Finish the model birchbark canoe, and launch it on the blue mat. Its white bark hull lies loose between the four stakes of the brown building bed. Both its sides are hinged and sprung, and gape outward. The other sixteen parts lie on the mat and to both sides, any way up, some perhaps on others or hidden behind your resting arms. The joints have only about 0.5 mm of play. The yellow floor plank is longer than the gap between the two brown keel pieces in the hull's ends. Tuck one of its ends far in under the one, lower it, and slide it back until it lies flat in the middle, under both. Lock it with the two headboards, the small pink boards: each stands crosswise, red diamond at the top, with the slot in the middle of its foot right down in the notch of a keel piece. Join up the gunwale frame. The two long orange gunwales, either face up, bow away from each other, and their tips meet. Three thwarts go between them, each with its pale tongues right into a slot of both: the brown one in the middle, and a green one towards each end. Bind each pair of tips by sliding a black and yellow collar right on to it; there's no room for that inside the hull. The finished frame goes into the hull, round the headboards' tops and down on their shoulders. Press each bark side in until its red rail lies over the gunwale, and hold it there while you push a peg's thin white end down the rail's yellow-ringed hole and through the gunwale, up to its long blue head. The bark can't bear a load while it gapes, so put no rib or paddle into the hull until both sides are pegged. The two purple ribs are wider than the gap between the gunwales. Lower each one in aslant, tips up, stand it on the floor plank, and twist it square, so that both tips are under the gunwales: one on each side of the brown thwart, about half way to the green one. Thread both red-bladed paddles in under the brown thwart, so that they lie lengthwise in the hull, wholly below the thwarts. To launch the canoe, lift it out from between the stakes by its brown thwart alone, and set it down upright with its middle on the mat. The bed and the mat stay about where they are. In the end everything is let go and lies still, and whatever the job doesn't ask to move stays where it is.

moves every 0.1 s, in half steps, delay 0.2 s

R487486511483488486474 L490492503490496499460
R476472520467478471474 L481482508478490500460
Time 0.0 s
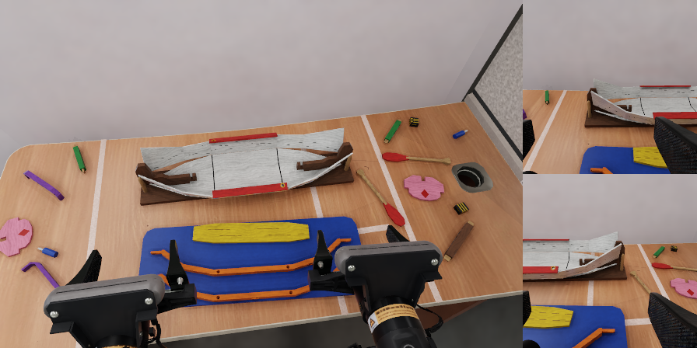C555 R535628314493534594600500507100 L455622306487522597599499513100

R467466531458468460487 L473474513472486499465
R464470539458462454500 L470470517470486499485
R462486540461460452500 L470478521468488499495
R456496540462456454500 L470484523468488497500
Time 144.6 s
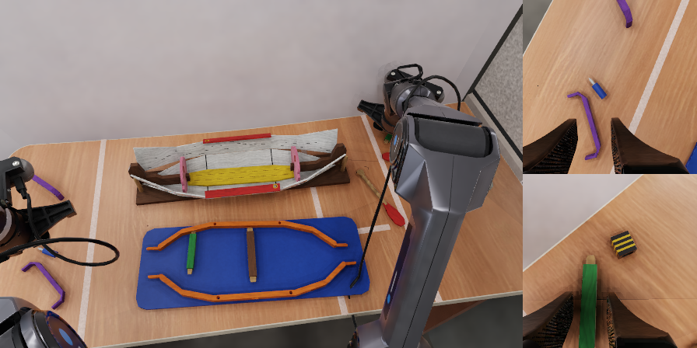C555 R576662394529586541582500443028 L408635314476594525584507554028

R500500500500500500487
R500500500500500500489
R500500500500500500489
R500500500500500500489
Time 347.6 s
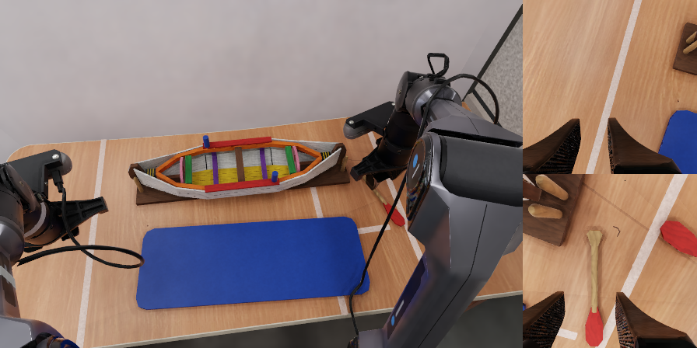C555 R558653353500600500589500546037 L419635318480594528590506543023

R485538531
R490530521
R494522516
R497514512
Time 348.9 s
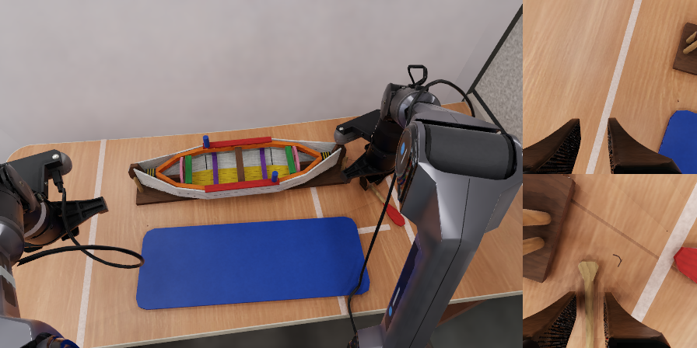C555 R556662358500600500589500545023 L419635318480594528590506543023

R500500500500500500477
R500500500500500500477
R500500500500500500491
R500500500500500500494
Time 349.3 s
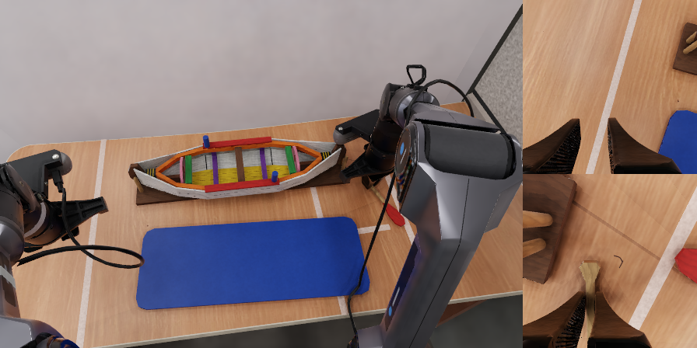C555 R556662358500600500589500545007 L419635318480594528590506543023

R500500500500500500494
R500500500500500500494
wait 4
R498468498
R498438498
R484392500508496501494
R470354501516492502494
R439346504526486503494
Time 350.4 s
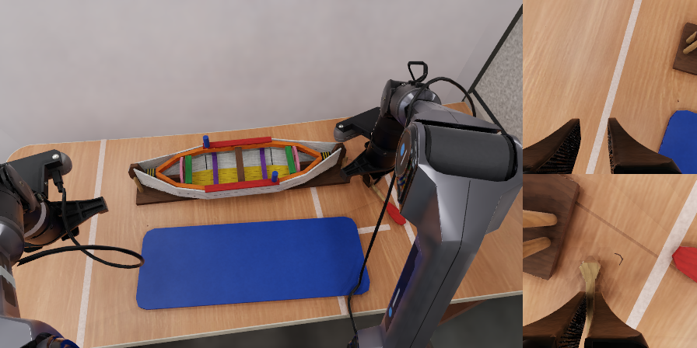C555 R555659358500600500589500545006 L419635318480594528590506543023

R413352503530480505494
R381380506531472509494
R360400508529468513494
R346428509523464514494
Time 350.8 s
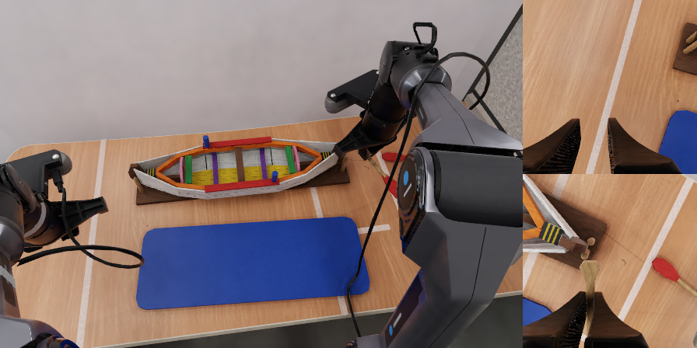C555 R546636359500599513585493552006 L419635318480594528590506543023

R338446508518462516494
R334464507511460515494
R334476509505460515494
R334490513503460512494
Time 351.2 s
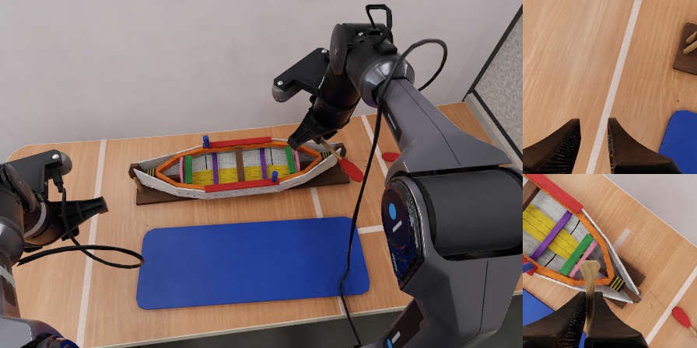C555 R521627360490597522572492569006 L419635318480594528590506543023

R336506510501460512494
R343518506501460512494
R347520505503462512494
R348526509509462515494
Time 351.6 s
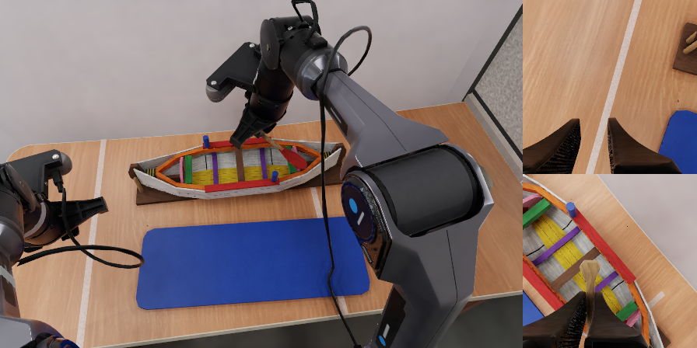C555 R494627363479596521555494583006 L419635318480594528590506543023

R348528513512462517494
R374528511510470517494
R400528510509476515494
R443532508507486511494
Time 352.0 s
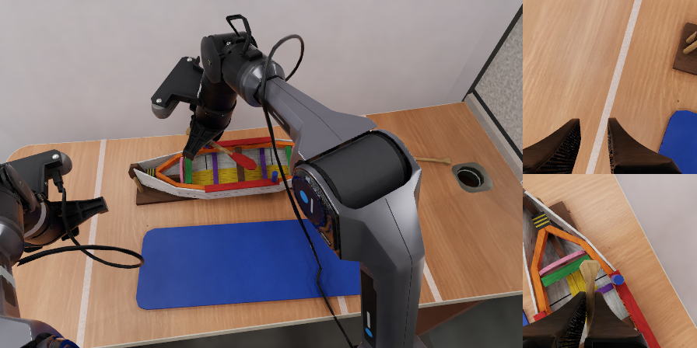C555 R470634363469594517537495593006 L419635318480594528590506543023

R471536509505494509494
R487522507503498506494
R494508503
R496498502
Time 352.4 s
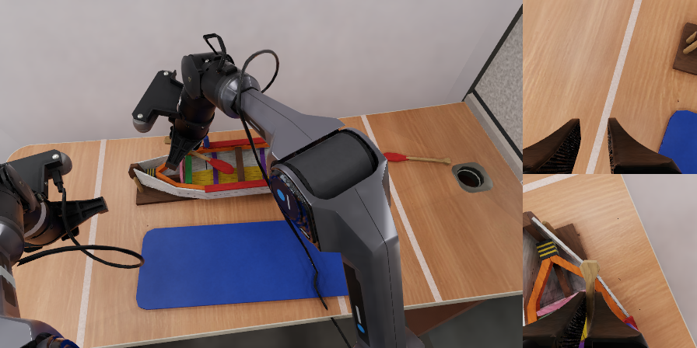C555 R461640364464592517530494595006 L419635318480594528590506543023

R496494502
R496494502
R496494502
R498494502
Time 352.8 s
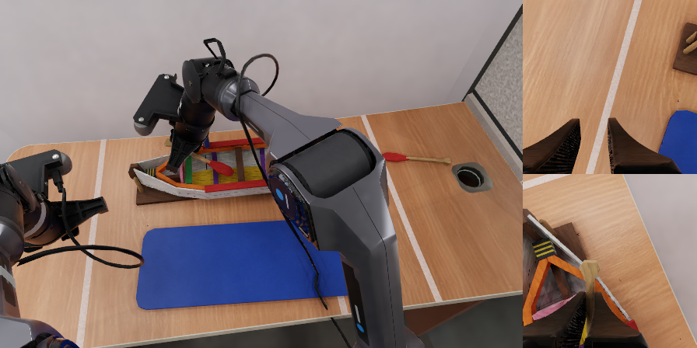C555 R461642364464592517530494595006 L419635318480594528590506543023

R498496502
R500496502
hold
hold
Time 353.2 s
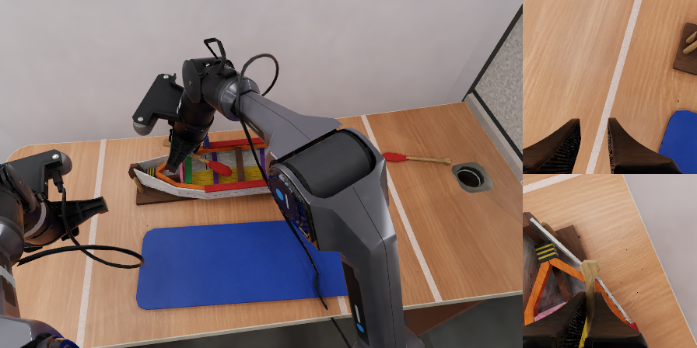C555 R460642364463591517529494595006 L419635318480594528590506543023

R510504501500502498494
R520510504500502496494
R526516503501504494494
R530516503501504494494
R530516503503504494494
R530514503503504494494
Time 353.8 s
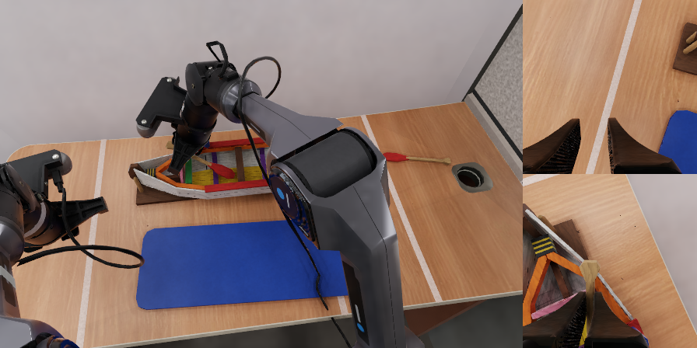C555 R462644364464592516530495595006 L419635318480594528590506543023

R528508501503502492494
R528506499501502490494
R528504497499502490494
R528504497499502490494
